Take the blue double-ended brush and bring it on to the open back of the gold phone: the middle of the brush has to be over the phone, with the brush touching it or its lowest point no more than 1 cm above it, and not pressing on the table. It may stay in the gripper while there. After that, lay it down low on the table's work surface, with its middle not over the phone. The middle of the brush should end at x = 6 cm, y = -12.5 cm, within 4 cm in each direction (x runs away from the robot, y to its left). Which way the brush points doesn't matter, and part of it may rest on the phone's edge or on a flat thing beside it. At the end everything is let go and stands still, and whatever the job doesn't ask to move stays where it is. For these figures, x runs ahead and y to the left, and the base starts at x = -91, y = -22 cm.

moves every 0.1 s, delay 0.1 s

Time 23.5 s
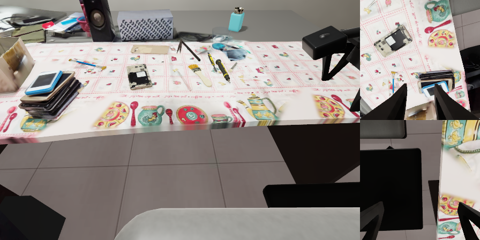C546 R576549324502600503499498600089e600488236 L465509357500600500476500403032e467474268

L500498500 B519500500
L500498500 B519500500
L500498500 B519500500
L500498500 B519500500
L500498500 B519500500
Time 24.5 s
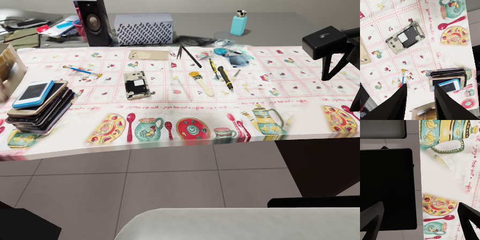C546 R578552321502600503499498600089e601491233 L467512356500600500476500403032e468477266

L500498500 B519500500
L500498500 B519500500
L500498500 B519500500
L500498500 B519500500
L500497501 B519500500
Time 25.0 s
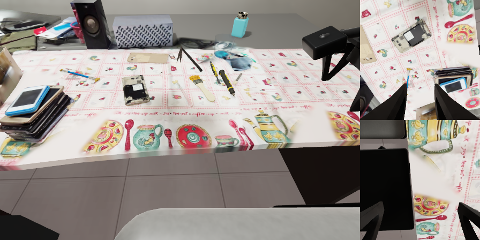C546 R574551319502600503499498600089e597490231 L463511353500600500476500403032e464476263

L500497501 B519500500
L500498500 B519500500
B519500500
B519500500
B519500500
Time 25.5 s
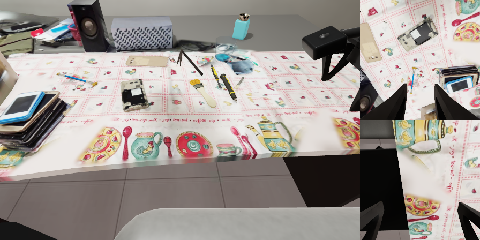C546 R577554319502600503499498600089e601493230 L466514353500600500476500403032e468479263

B519500500
L500498500 B519500500
B519500500
L500498500 B519500500
B519500500
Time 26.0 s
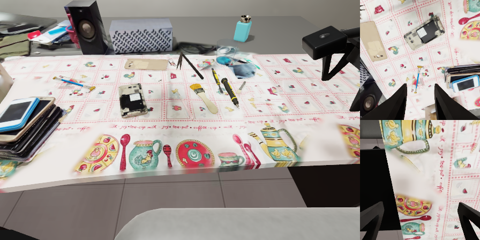C545 R578551322502600502500498600089e601490234 L468511357500600500475500403032e468476268

L500498500 B519500500
L500498500 B519500500
L500498500 B519500500
L500498500 B519500500
L500498500 B519500500
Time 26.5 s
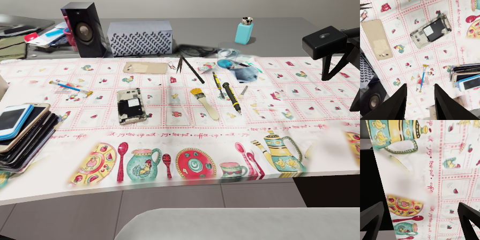C546 R573553319502600502500498600089e596491231 L463512354500600500475500403032e463478264

B519500500
L500498500 B519500500
L500498500 B519500500
L500498500 B514500500
L500498500 B509500500
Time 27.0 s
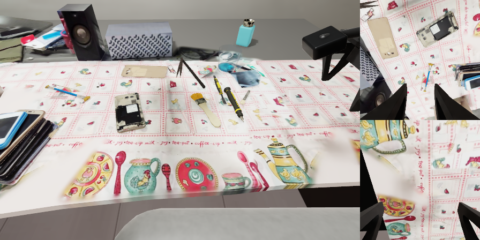C546 R580555320502600502500498600089e603493231 L469515355500600500475500403032e470480265

L500498500
L500498500
L500498500
L500498500
L499502501e498499502
L494513503498501499500e491502506
L486528506496503497500e480506511
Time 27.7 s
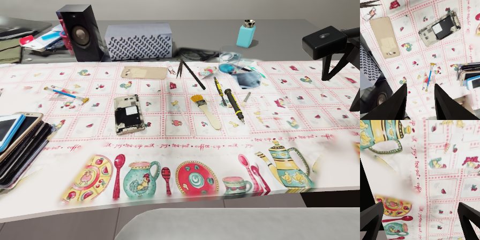C546 R580555320502600502500498600089e603493231 L470515355500600500474500403032e468480266

L476545509494504495500e469512517
L468556510494504494500e461518519
L466561509495505494500e456522518
L462561507496504494500e454526515
L456560505498503495500e453529510
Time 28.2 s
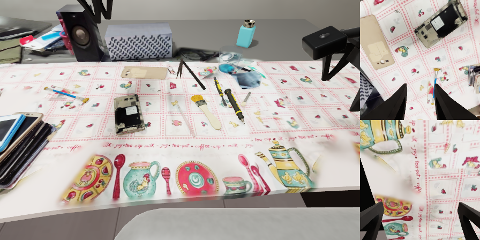C546 R580555320502600502500498600089e603493231 L459538359506599492464494407032e454488272

L450557503501502496500e453531505
L446552500503501499500e456531499
L442546497504499501500e460529494
L441539495504498503500e466526491
L443531493504497505500e472521489
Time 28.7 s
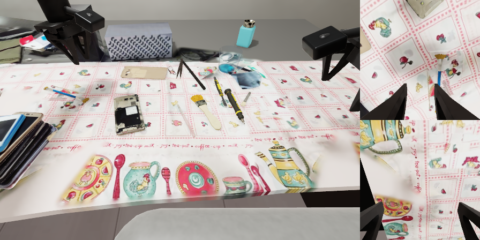C546 R580555320502600502500498600089e603493231 L433564360507600496460499408032e433503273

L450524492503498506500e478516489
L461516492502499505500e484511491
L476509495502499503500e491506493
L489504498e496501496
L497499501
